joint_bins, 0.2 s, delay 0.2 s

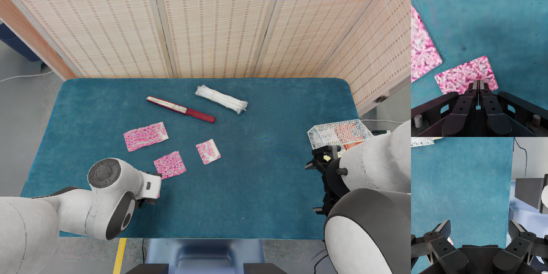R joints -1 -41 0 -154 1 113 45, 331 -253 317, 1 2 -100, -100 2 -1, 85. L joints -2 11 -3 -161 7 171 41, 363 216 21, 0 1 -100, -99 11 0, 2. Camera 268 -13 763, 39 1 -92, -1 -100 -1

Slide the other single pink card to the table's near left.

128 128 128 128 128 128 128 255 129 127 129 125 128 129 129 0
